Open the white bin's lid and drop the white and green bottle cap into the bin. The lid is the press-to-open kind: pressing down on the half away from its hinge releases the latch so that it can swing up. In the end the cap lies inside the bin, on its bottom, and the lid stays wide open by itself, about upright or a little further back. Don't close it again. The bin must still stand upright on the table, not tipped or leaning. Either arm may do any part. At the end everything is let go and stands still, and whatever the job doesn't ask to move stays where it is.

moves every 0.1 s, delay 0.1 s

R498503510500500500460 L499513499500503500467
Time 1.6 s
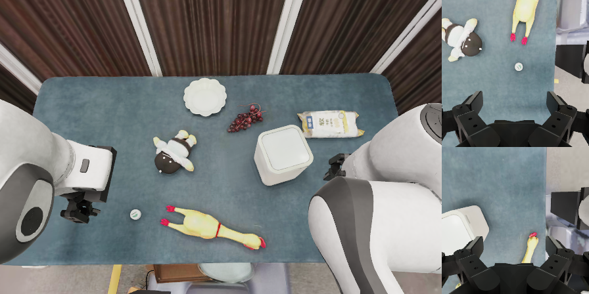C567 R558645279500600498495498400085e553557164 L433642283499600502495502400085e428559164

R495506520500500500460 L497526499500506500467
R492510528500500500460 L496537499500507500470
R492511529500500500460 L496537500500507500478
R493510526500500500460 L497534500500507500487
R493510526500500500460 L497534500500507499495
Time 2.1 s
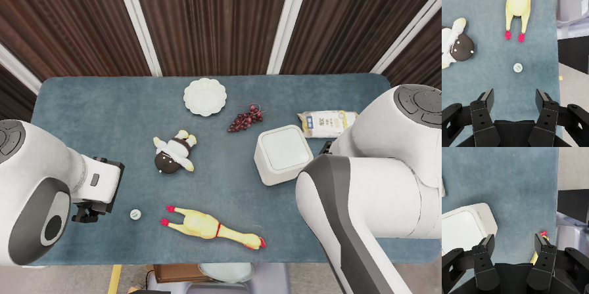C567 R555649290500600498495498400047e553553175 L431658282499600502483501402052e427557168

R493512527500500500460 L496536500500508499500
R493512527501500500462 L496535500499508500500
R494514525500501500470 L497535500499507500500
R493515524500501500479 L498534501500507500500
R493516524500500500488 L497534501501507500500
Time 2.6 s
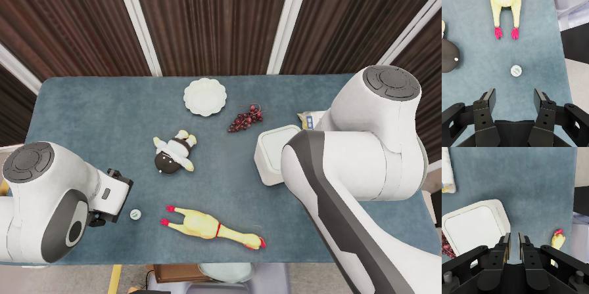C567 R552656303500600498495498400003e553551191 L429676281499600500469500405052e426553180

R494518523 L497535500500507500500
R495519521 L498535500500508499500
R495518519 L498533501500507499500
R496511513 L499521501500504500500
R497510508 L500515501500503500500
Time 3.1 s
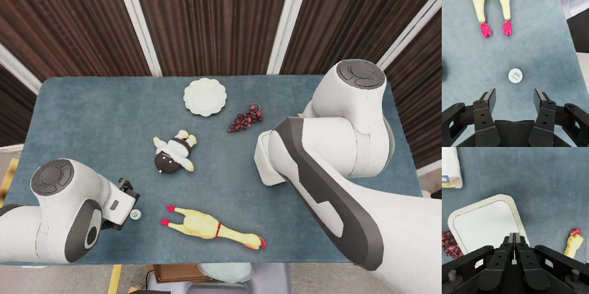C567 R550664312500600499495499400001e553551204 L428692281500600500459500409052e426551195

R499510506 L500513501500504500500
R498514506 L499517500500503500500
R498512506 L499515500500503500500
R499507505 L500510501
R499505504 L500508501500502500500
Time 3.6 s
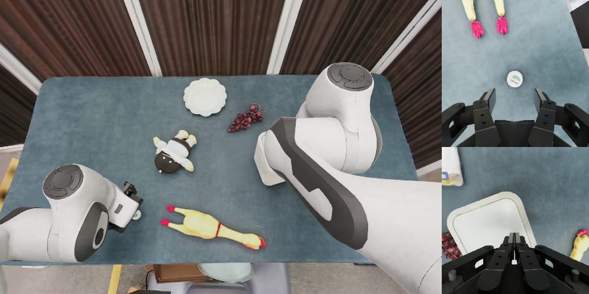C567 R549669315500600499495499400001e553552210 L427699281500600500454500411052e427551205

R500506504 L500508501
R499506504 L501508501500501500500
R499506504 L500508501500502499500
R499505503 L500507501
R500503502 L500504501
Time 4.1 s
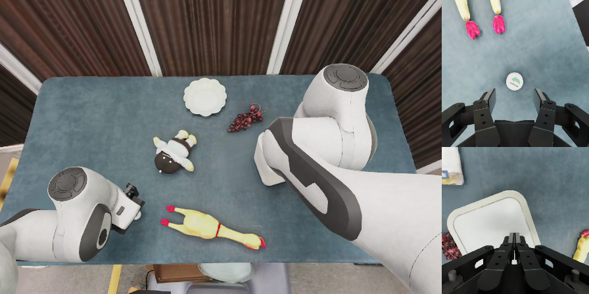C567 R548672316500600499495499400001e553552212 L427703281500600500451500413052e427551210

hold
hold
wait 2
R500504500501500500499
R500507500
R500506500
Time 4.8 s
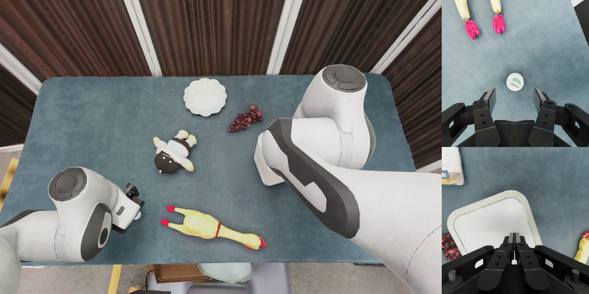C567 R548673317500600500495500400001e553552213 L427703281500600500451500413052e427551211

R500506500
R500505501
R500506500
R500506500
R500506500
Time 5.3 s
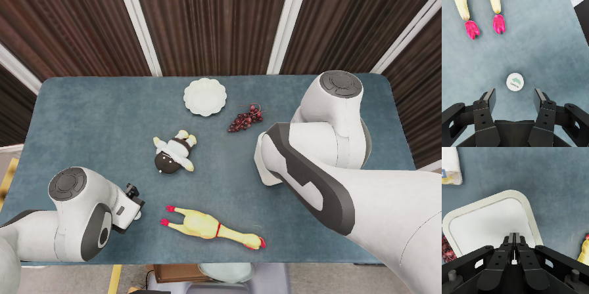C567 R548676317500600500495500400001e553553214 L428703281500600500451500413052e427551211

R500505500
R500506500
R500506500
R500506500
R500508501501500499499
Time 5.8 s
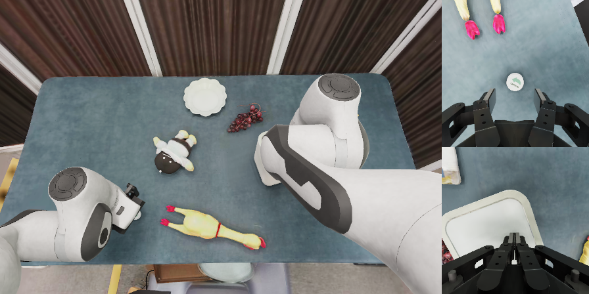C567 R548677317500600500495500400001e553553215 L428703281500600500451500413052e427551211

R500500500500500500499
R500500500
hold
hold
R501488498
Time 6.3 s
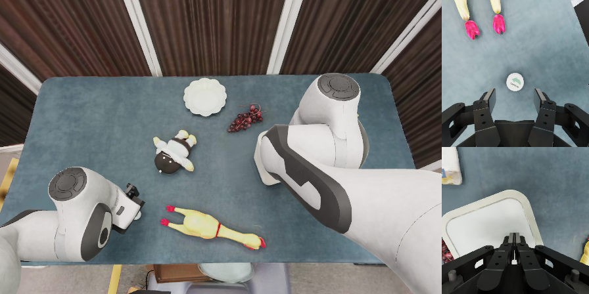C567 R548677317500600500495500400001e553552213 L428703281500600500451500413052e427551211

R501475496
R508462483
R515461472
R525476471
R530490479
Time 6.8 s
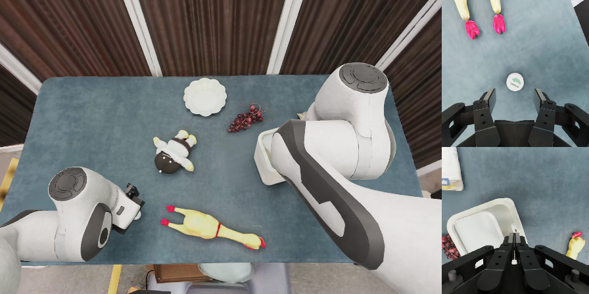C567 R554662308500600500495500400001e554551201 L428703281500600500451500413052e427551211

R531498484
R532497485
R531493484
R532494484
R533496485
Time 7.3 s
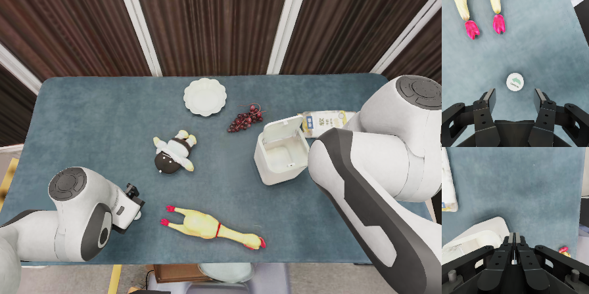C567 R571660301500600500495500400001e555551192 L428703281500600500451500413052e427551211

R533497485
R532497485
R532497485
R532496486
R530497487
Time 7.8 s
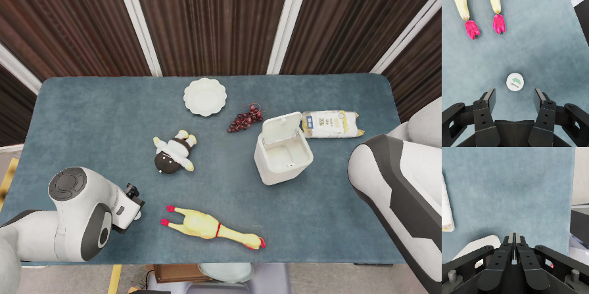C567 R587659295500600500495500400001e556551188 L428703281500600500451500413052e427551211

R519498491
R514498493
R513498494
R516497493
R513498494
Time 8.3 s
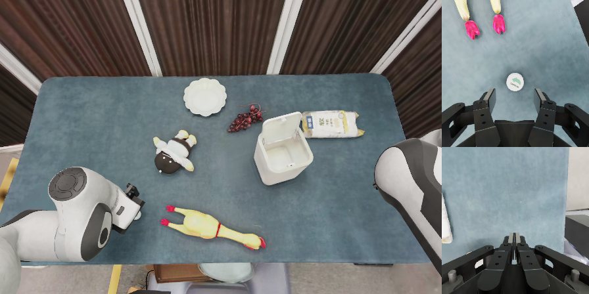C567 R598658290500600500495500400001e557551187 L428703281500600500451500413052e427551211

R508498496
R507499496
R507499496
R507499497
R507498497
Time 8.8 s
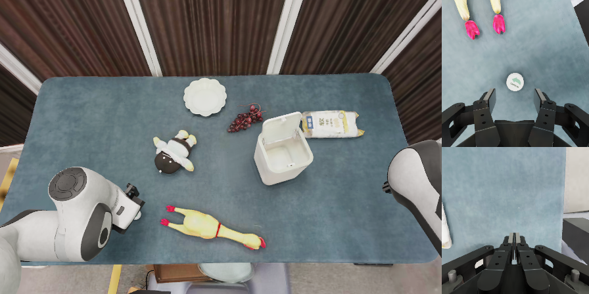C567 R602658289500600500495500400001e557551186 L428703281500600500451500413052e427551211

R507498497
R504499498
hold
hold
hold
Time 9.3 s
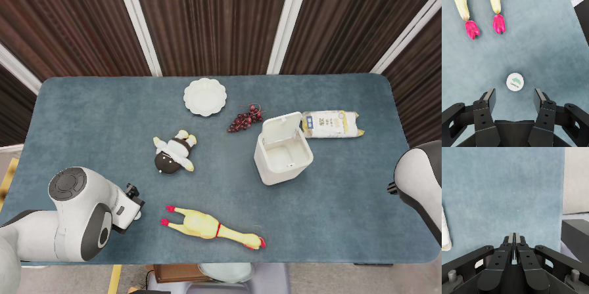C567 R604658288500600500495500400001e557551186 L428703281500600500451500413052e428552213

L501511499
L502520498
L502524498499500501500
L502515500
L501509502
L500508501
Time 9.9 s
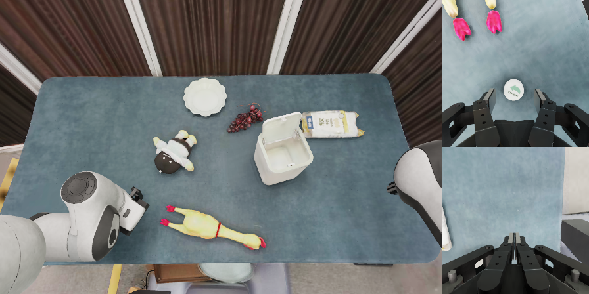C567 R603658288500600500495500400001e557551186 L428711281500600499451499413052e429554223

L500510499
L501508501
L501507501
L500507500
L499506500
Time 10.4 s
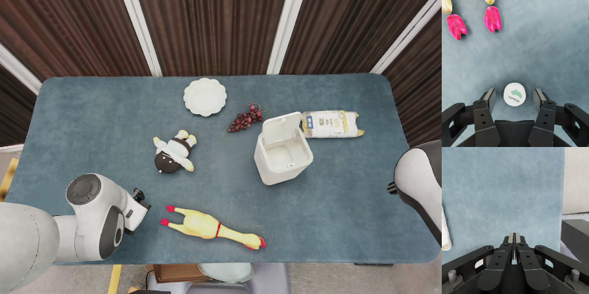C567 R603658288500600500495500400001e557551186 L428716280499600499451499413052e431556228

L500504500500500500460
L501502501500500500460
L501501500500500500460
L500500500500500500460
L500500500500500500468
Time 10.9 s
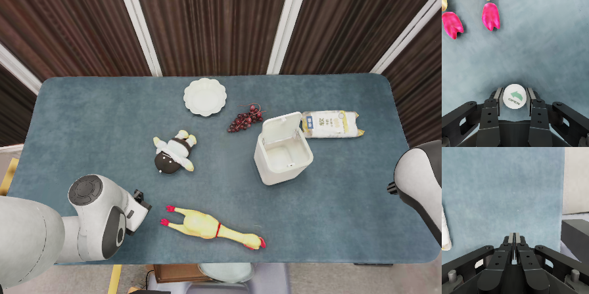C567 R603658288500600500495500400001e557551186 L428717281499600499451499413029e431556230

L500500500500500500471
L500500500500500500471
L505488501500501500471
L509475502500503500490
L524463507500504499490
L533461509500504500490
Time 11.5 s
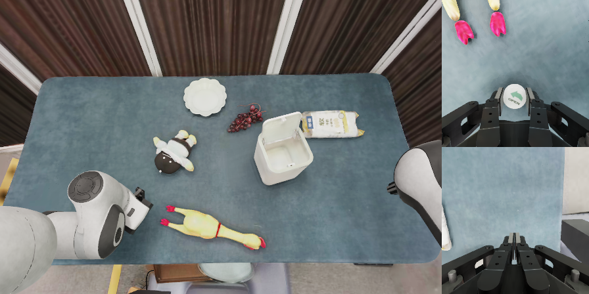C567 R603658288500600500495500400001e557551186 L432709282500600500448500415029e431554222

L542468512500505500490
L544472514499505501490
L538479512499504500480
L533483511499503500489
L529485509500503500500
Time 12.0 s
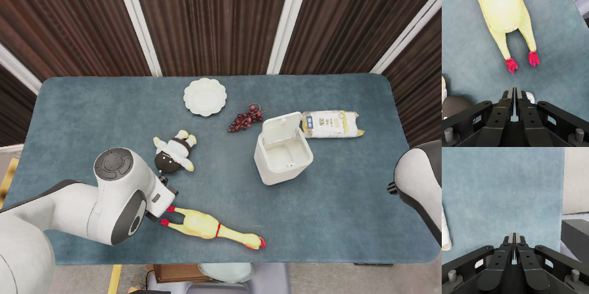C567 R603658288500600500495500400001e557551186 L453695289500600500441500420002e431551211

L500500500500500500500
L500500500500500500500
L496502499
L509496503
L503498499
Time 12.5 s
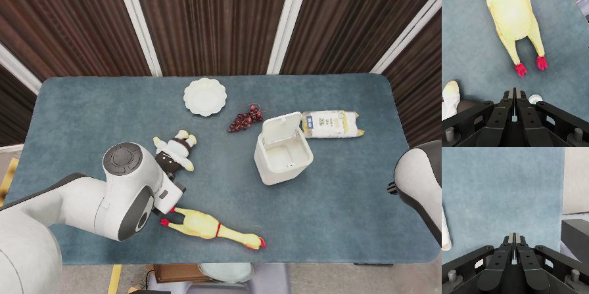C567 R603658288500600500495500400001e557551186 L456694291500600500439500421002e432551211

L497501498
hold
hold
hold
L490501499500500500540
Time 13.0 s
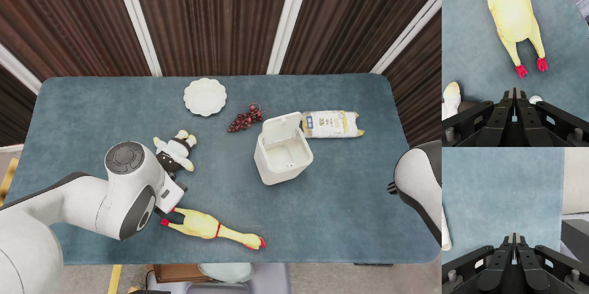C567 R603658288500600500495500400001e557551186 L456694290500600500439500420002e432551211

L480502498500500500540
L469505498500500500540
L470506498500500500540
L476506499500500500532
L487504500500500500524
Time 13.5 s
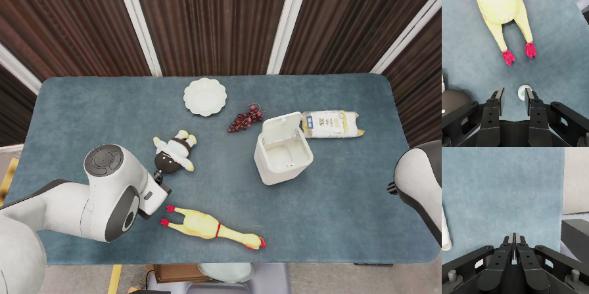C567 R603658288500600500495500400001e557551186 L444697289500600499440500420037e430551211

L491506500500500500516
L492509499500501500507
L491511499
L492508500
L495505500
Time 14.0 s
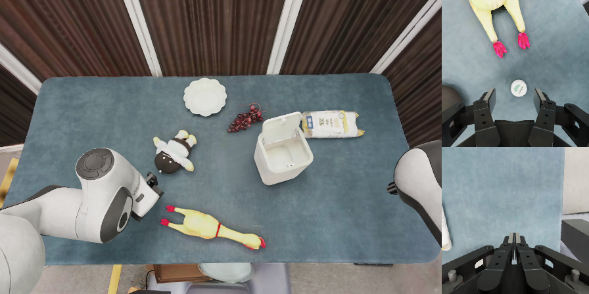C567 R603658288500600500495500400001e557551186 L440700289500600499439500421052e430552214

L495505500
L494506500
L494506500
L496504500
L498502500
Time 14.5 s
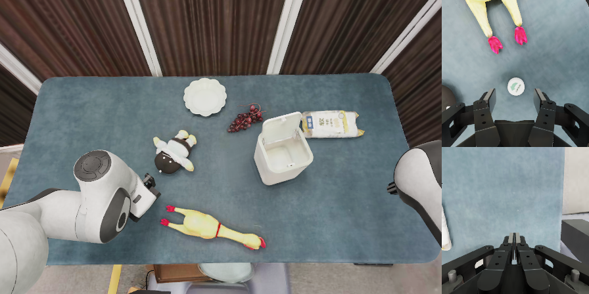C567 R603658288500600500495500400001e557551186 L437703289500600499439500421052e430553218

hold
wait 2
L498512500
L496521501
L495525501
L497515503
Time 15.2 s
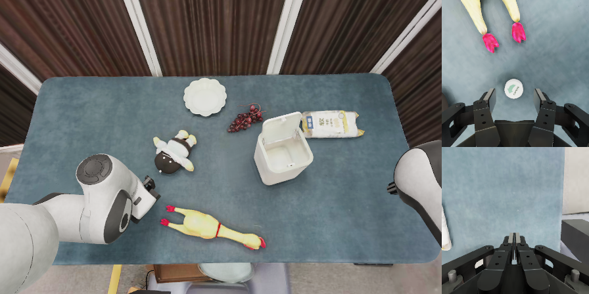C567 R603658288500600500495500400001e557551186 L436710289500600499439499421052e432554224

L500508503
L501508501
L501511500
L500509501
L500507502
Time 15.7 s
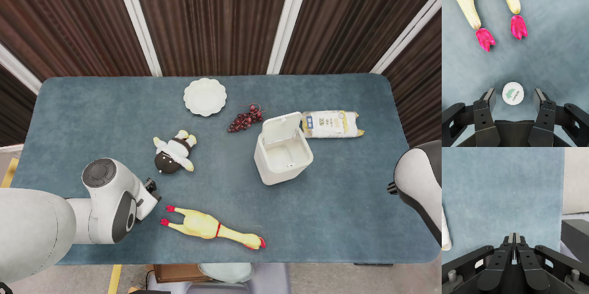C567 R603658288500600500495500400001e557551186 L436715289500600499439500421052e434557231

L500506501
L501507500
L501505501500500501460
L500503501500499501460
L500501501500499500460
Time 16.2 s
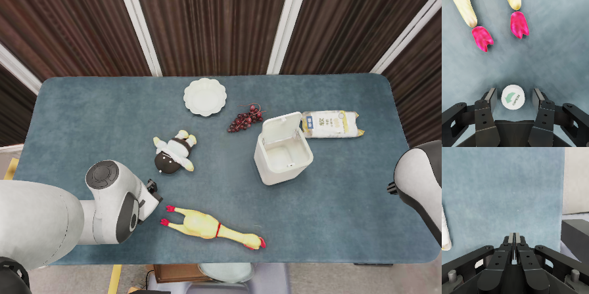C567 R603658288500600500495500400001e557551186 L436717289499600499440499420041e434558234

L501500500500500500460
L500500501500500500468
L500500500500500500471
L500500500500500500471
L504487501500501500471
L508474502500502500490
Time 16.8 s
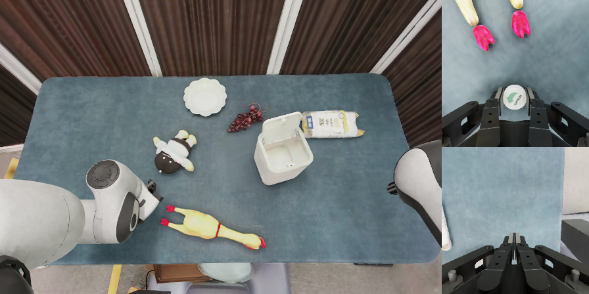C567 R603658288500600500495500400001e557551186 L436717290500600500439500421029e434557231

L523461506500503500490
L533459508500504500490
L543466511499504500490
L545470512499504500490
L539477511499503501490
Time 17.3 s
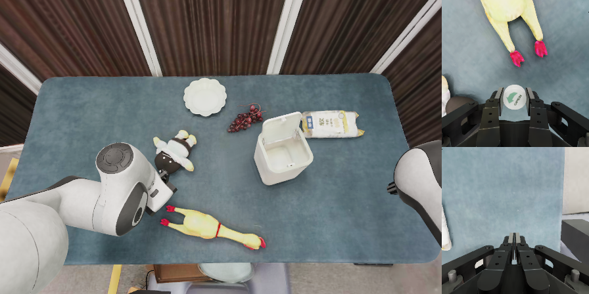C567 R603658288500600500495500400001e557551186 L451699294500600500434500425029e433553218

L532482509500502501490
L528485508500502501490
L517490505
L520490505499502500490
L523489507
